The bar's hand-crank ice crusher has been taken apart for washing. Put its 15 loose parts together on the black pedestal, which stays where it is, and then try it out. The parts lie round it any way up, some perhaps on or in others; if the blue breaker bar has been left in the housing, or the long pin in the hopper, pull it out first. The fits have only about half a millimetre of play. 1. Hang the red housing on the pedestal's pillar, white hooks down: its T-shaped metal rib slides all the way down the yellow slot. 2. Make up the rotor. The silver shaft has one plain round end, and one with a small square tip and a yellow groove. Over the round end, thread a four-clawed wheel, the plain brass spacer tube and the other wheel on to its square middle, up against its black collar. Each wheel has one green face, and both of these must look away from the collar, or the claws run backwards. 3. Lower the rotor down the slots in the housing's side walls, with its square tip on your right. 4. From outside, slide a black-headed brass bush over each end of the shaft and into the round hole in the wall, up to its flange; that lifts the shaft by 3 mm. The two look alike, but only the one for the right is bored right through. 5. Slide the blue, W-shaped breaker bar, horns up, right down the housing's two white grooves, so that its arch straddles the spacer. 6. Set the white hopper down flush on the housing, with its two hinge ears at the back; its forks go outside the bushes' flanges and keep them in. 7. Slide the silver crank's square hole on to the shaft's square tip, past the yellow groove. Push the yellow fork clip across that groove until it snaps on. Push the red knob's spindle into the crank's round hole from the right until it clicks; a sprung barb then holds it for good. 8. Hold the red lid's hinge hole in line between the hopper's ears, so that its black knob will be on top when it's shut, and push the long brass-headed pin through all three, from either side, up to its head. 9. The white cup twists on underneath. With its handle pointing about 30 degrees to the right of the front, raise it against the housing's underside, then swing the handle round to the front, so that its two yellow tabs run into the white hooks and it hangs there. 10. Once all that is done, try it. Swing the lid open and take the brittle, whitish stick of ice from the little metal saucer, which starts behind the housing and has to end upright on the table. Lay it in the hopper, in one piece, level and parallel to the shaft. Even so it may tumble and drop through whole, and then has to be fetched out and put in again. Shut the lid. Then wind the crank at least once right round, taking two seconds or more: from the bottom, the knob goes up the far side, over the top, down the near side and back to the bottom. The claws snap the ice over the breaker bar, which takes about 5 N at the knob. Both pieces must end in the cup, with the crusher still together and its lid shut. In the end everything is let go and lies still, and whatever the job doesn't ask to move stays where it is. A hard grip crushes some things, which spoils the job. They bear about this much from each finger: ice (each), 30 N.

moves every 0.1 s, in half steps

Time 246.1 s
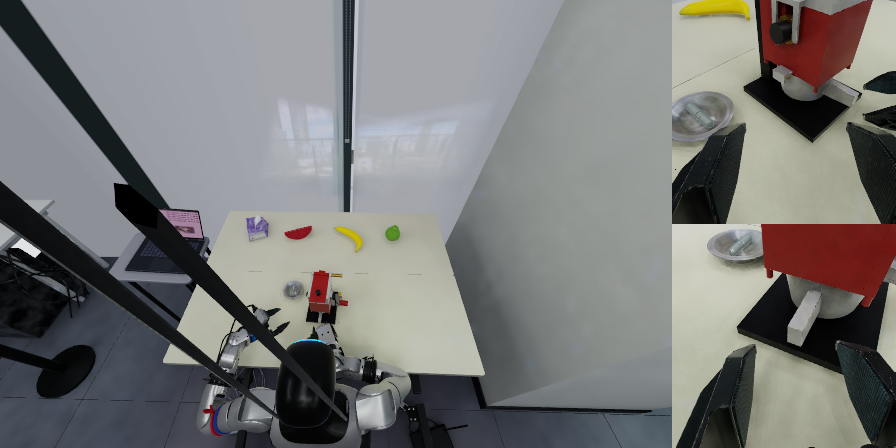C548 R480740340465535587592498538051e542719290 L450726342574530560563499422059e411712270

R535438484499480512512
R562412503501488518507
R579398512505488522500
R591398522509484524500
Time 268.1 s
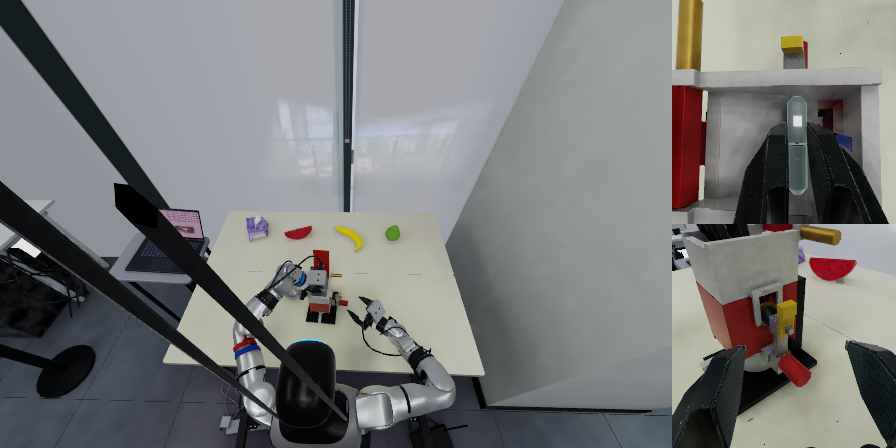C548 R510716350426511567567500574060e563695282 L483712358555583507491515402011e436677317

L500500500500500500505
hold
hold
hold
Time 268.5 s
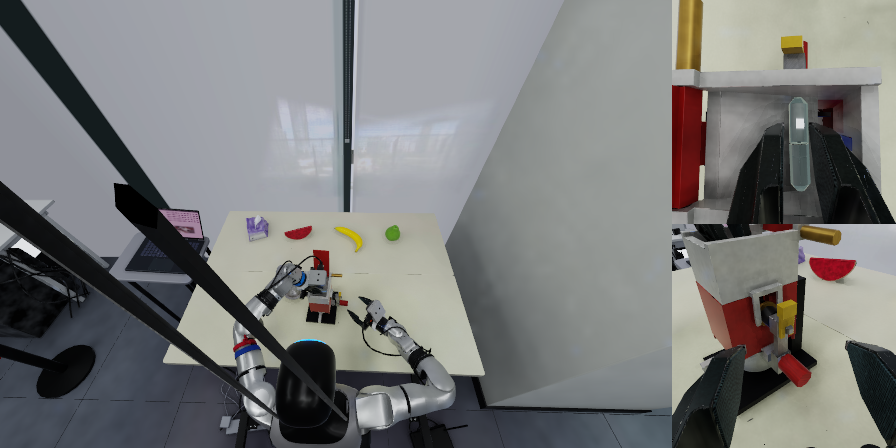C548 R510716350426511567567500574060e563695282 L483712358555583507491515402014e436677317

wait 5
L498500500500500506500
L494500500501500514500
L492500500503500520500
L490500500503500522500
L488500501503498524500
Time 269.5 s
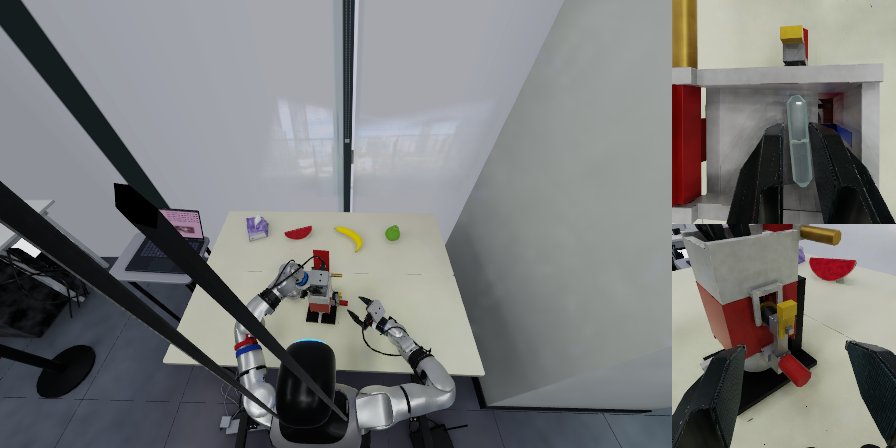C548 R510716350426511567567500574060e563695282 L482712358547588509489515402014e438675317

L490500500503500524500
L492500500501500516500
L494500500500500508500
L494498502
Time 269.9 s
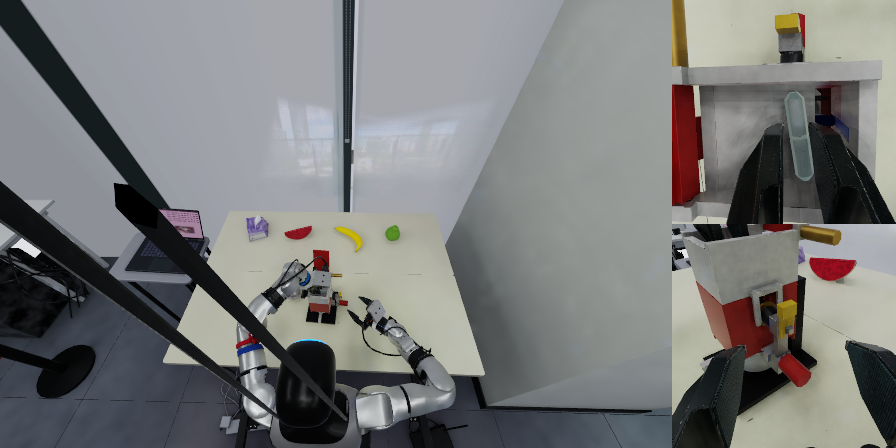C548 R510716350426511567567500574060e563695282 L482712358540591509488515402014e440674317

L496498502
L496498502
L496498502
L498498502
hold
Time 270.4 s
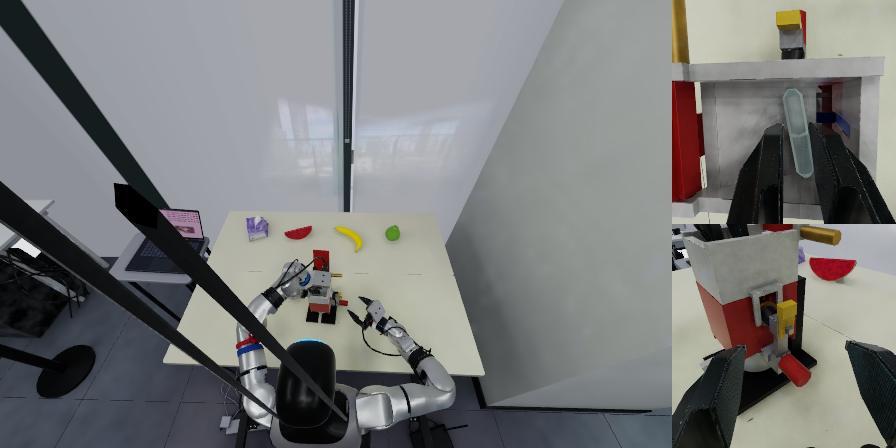C548 R510716350426511567567500574060e563695282 L481712358539592509488515402014e440674317

hold
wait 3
L496500500500500504500
L494500500500500508500
L494500500500500508500
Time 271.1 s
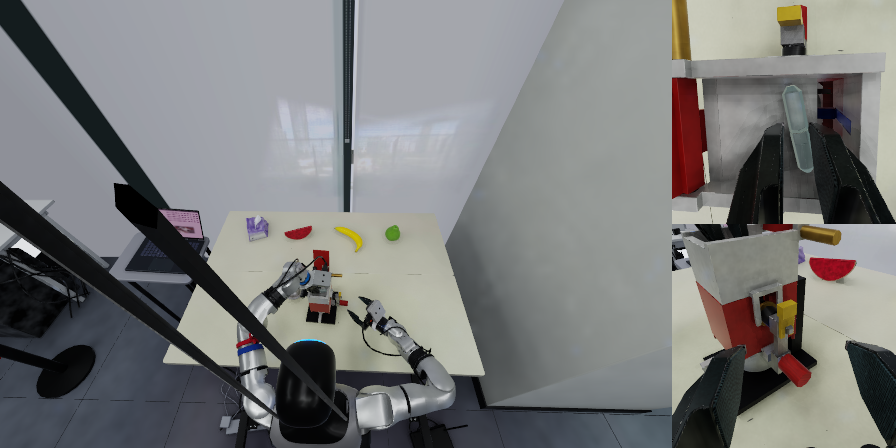C548 R510716350426511567567500574060e563695282 L481711358536593510487515402014e440673317

L496502500
L498502500500500502494
L498502500500500500494
hold
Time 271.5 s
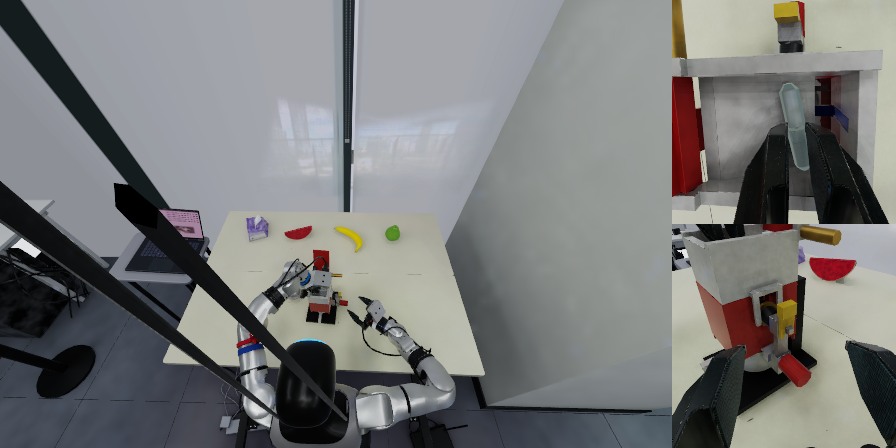C548 R510716350426511567567500574060e563695282 L480712358535593509487515402010e440673317

hold
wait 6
L500502500500508502500
L500502500500516504500
L500502500500520506500
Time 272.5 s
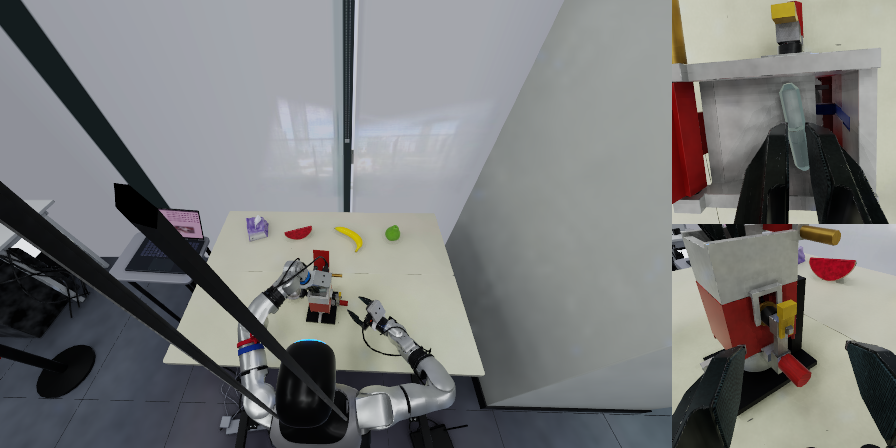C548 R510716350426511567567500574060e563695282 L480711358535593508481515403010e441673317

L500502500500522506500
L498502500500522506500
L500500500500500500500
L500500500500500500500
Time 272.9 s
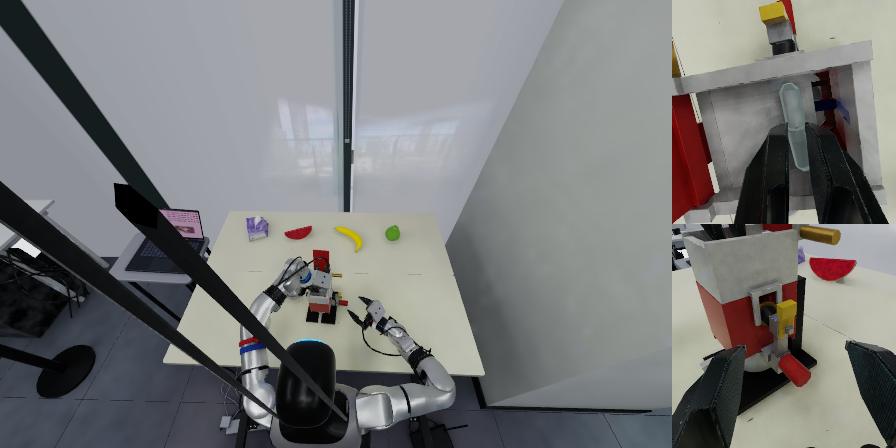C548 R510716350426511567567500574060e563695282 L480711358534594506473516405010e442673317

hold
hold
hold
hold
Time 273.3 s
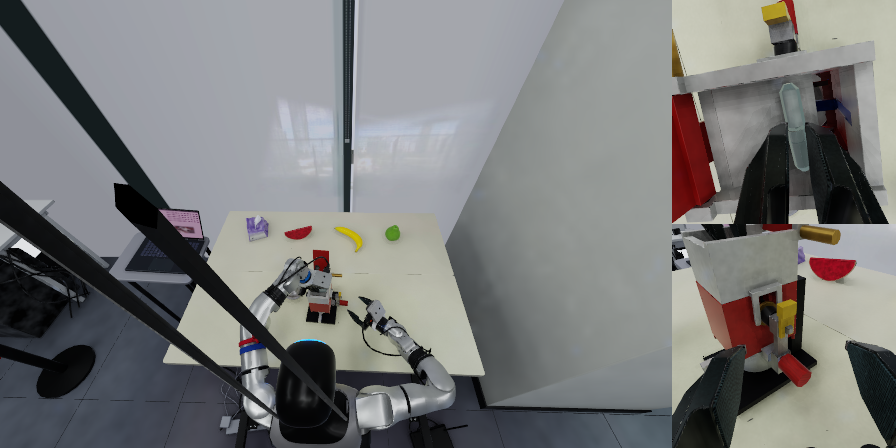C548 R510716350426511567567500574060e563695282 L480711359534594506473516405010e442673317

L502502498498500500504
hold
hold
hold
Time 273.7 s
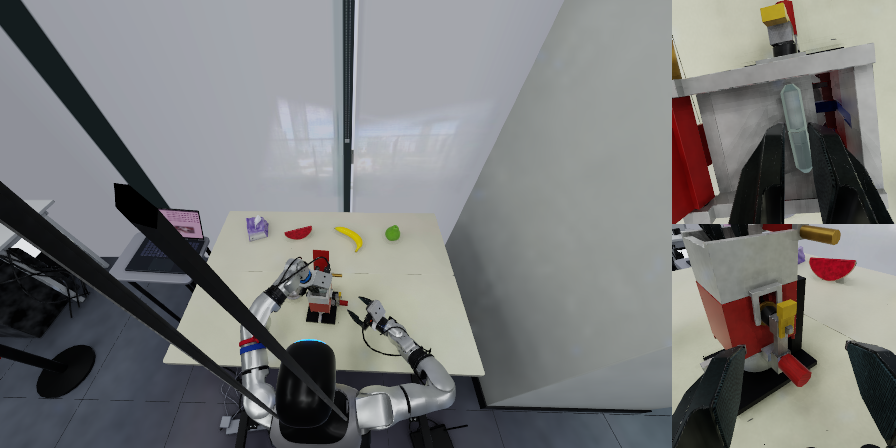C548 R510716350426511567567500574060e563695282 L480712359534594506473516405013e443673317

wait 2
L500478500
L500458498
L500448500
L502450498
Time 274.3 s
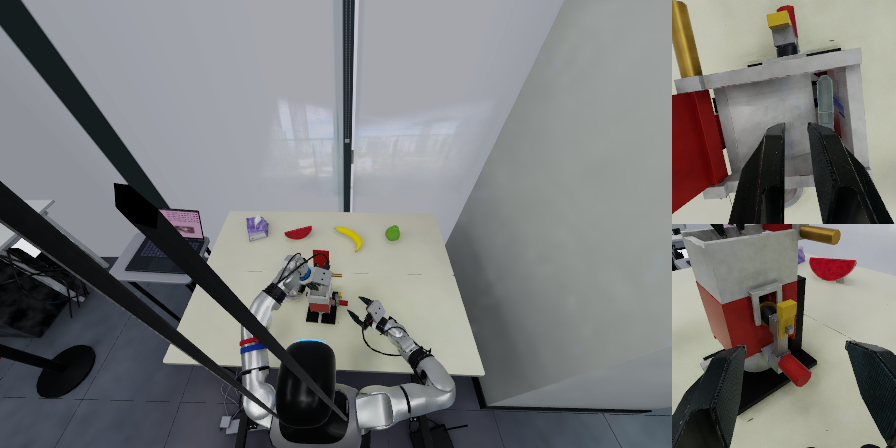C548 R510716350426511567567500574060e563695282 L480706358533594505474515405013e444671317

L502466500
L502482500
L502492500
L502492500
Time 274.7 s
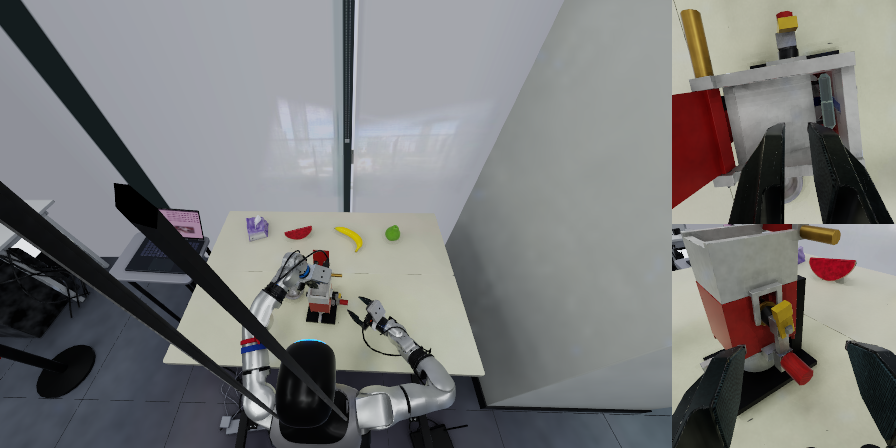C548 R510716350426511567567500574060e563695282 L480703358534594505474515405013e445669317

L502492500
L502494500
L502496500
hold
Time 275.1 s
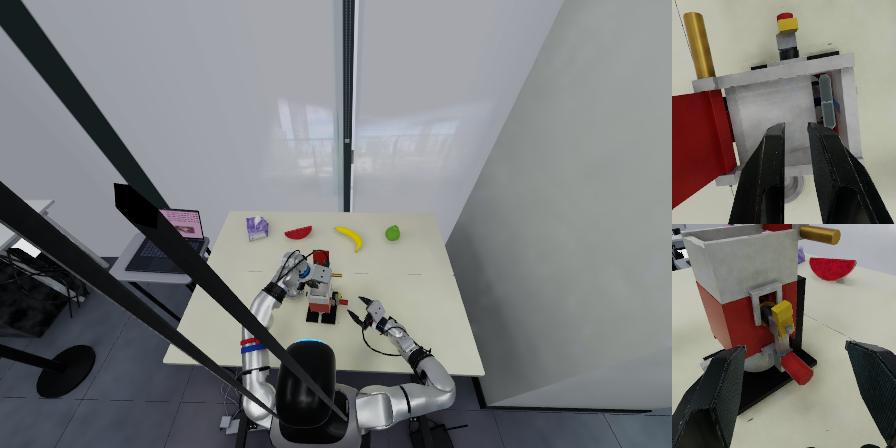C548 R510716350426511567567500574060e563695282 L480703358534594505473515405013e445669317

hold
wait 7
R500496502510492490478 L498480490497504482512
R498494506517484479478 L497458482492506466512
R497496512525474467488 L499444476486508445507
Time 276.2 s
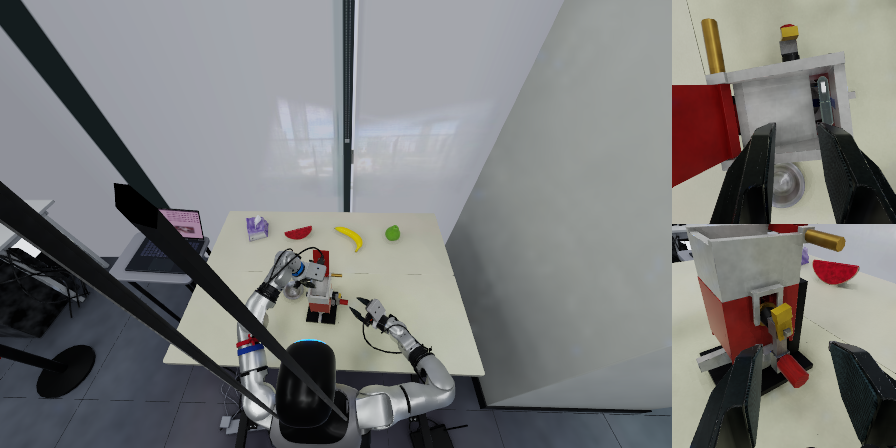C548 R510714351424512563563490577039e563694283 L479698357545589504475517405024e441669316

R495500514526470459500 L501442474483508435500
R497520516522468453500 L495444486483502427500
R497534518518468451500 L494446492483500427500
R499556518516470449500 L494454504483496425500
